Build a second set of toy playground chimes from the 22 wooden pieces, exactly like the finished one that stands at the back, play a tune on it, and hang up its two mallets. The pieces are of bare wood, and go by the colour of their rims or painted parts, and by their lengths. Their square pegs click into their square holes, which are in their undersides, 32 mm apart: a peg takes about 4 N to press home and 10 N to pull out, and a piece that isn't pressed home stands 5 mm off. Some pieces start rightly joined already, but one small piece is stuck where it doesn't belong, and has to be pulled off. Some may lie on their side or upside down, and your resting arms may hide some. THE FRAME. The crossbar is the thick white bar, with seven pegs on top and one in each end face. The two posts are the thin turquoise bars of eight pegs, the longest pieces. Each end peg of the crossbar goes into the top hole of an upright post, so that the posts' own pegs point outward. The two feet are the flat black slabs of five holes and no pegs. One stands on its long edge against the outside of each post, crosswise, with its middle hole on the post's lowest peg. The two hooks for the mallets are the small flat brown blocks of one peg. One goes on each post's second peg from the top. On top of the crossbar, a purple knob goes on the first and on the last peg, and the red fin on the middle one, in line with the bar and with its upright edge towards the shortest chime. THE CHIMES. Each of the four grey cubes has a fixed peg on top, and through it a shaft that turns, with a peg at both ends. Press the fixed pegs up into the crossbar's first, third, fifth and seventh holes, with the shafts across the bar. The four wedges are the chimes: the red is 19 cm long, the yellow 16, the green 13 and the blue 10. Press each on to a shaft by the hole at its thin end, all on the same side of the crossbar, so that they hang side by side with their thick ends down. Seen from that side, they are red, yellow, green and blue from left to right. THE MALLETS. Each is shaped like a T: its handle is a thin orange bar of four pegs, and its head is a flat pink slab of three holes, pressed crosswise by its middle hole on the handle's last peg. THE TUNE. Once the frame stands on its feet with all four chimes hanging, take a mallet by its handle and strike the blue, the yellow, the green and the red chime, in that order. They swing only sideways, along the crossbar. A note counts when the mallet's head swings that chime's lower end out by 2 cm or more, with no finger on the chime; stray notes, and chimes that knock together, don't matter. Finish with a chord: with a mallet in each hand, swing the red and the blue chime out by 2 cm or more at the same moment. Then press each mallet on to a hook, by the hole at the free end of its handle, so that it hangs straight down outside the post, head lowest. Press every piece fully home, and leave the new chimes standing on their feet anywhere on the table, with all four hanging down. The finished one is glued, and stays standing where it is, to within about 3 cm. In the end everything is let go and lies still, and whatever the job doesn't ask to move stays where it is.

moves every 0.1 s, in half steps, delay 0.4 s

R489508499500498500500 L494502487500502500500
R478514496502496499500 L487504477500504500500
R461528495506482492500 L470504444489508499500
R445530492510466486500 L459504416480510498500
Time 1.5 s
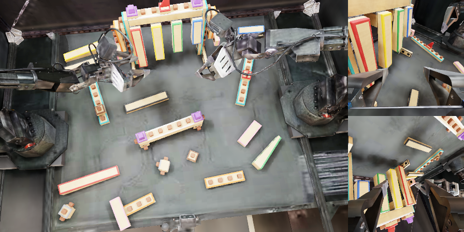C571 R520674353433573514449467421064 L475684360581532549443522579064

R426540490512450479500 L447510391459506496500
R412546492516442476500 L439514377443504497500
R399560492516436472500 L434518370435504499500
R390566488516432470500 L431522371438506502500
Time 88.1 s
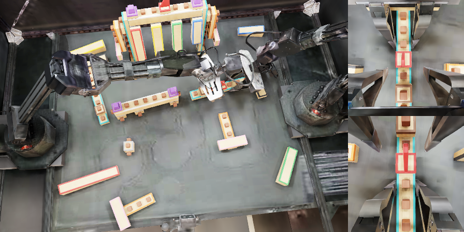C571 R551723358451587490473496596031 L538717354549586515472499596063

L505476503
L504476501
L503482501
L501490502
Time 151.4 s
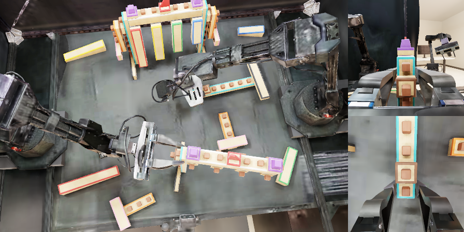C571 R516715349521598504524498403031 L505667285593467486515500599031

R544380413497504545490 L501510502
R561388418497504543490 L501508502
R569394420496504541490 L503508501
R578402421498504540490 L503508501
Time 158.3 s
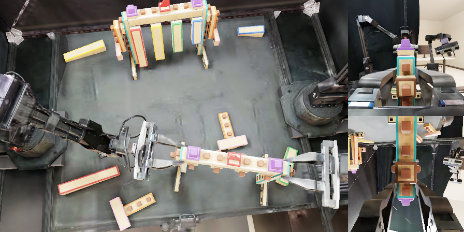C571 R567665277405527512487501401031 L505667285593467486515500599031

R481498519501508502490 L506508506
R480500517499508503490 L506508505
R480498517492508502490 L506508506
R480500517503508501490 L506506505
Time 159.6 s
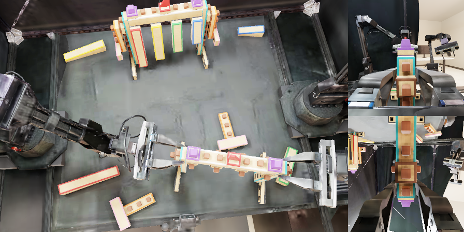C571 R565665277405528512487501401031 L505667284593467485515499599031

R506500494 L500510500
R506500492 L500510500
R508500491 L500508500
R506500492 L500510500
R506500492 L500508500
R506500492 L500510500
R506500492 L500508500
R506500494 L500506500
R506500494 L500510500
R505500494 L500510500
R506498494 L500510500
R505500494 L502510499
R505500496 L500510500
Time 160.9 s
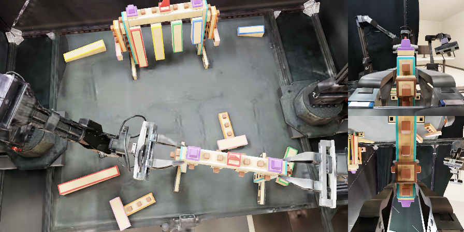C571 R565666277405527513487501401031 L505667285593467485515500599031

R501502497 L503508501
R500500500 L503506501
L502504499
L502498499500500500490
L502498499500500500534
L502498499500500500534
L502496499500500500529
R495498504 L501494502499500498509
R497500503 L500492500
R497500505 L500494500
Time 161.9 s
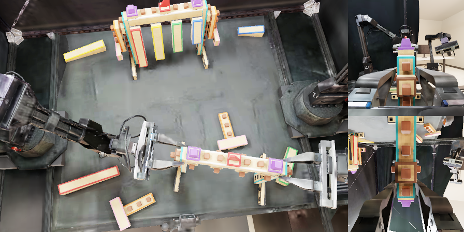C571 R566666276405528512488501401032 L505668284594468485515499599045

R497500503 L499494498
R497500505 L499492498
L502494499
L503494501
L501496497
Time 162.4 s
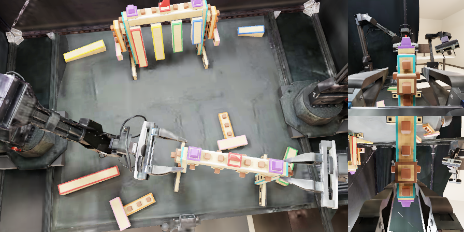C571 R566665276405528511488500401032 L505668285594468485515499599063

R501502502501502502490 L501492497
R503504501 L500496500
R504508501 L502496499
R507512502499500504490 L501496497
R508512500 L500494500
R506506498
R504504499
hold
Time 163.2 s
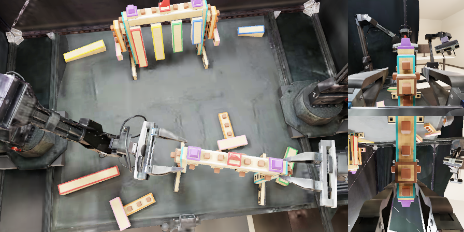C571 R566666277405527512487500401032 L505668285594468485515499599063

R502504499
hold
hold
hold
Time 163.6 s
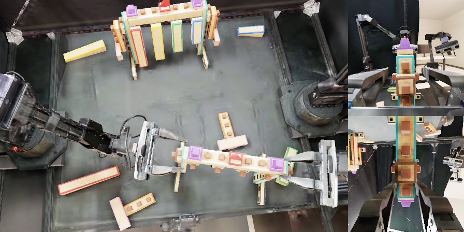C571 R566667277404526512488500401032 L505667285594468485515499599063

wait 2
R500502500500500500533 L488506502
R501502502500500500533 L474508504
R502500499499500498528 L452516508497500503500
R502502499499500498508 L438522515494500508500
R514498498 L436520528478502524500
R526494496 L438516538463504537500
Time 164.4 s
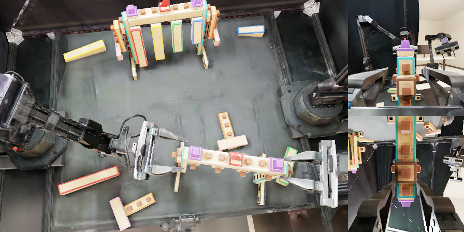C571 R567667277404525512488500401046 L504667285593467485515499599063

R544490495503498495500 L430520566448496548500
R558484490502498493500 L422530593443488553500
R554492492510490478500 L415540612440476550500
R543502497520484462500 L411548618441470546500
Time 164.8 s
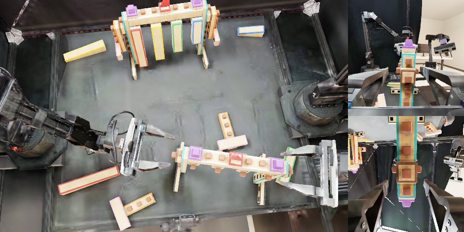C571 R568667277404525512487500401063 L496668288595472487516510598063

R537518503528478449500 L409556620442462541500
R538526507533474444500 L409560620442458537500
R539540511538468440490 L412564621445452532500
R538548515540466439490 L415566623446448529500
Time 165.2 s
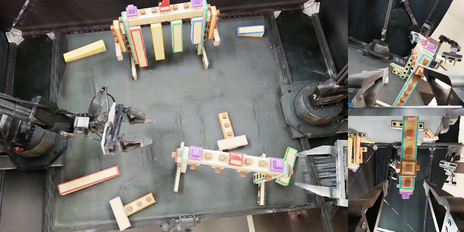C571 R576666277406532510492508401063 L483669304600495500502549587063

R534558521540464441494 L416566620446442527500
R533566525540464441500 L416568620445438525500
R531576532542464441500 L417566611444436523500
R530582537542466439500 L421564610444436523500
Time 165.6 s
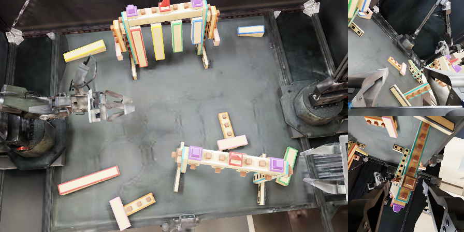C571 R582671279420559506517533407057 L468675326596517524472575560063

R530588537537468436500 L430556605443436520500
R528594537534470433500 L432554605443434518500
R528596537527474431500 L435556602442434516500
R528594535520478429500 L436554597442434516500
